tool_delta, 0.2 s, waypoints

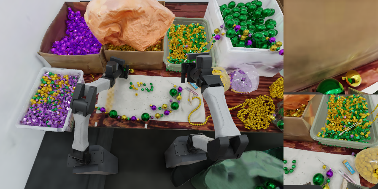R 246 725 481, -5 66 75, 100 -1 7, 73. L -148 935 680, 36 44 82, 92 0 -40, 73. Camera 958, -2 89 46, 100 2 0

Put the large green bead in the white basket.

R500500500500500500500 L500500500499500500460
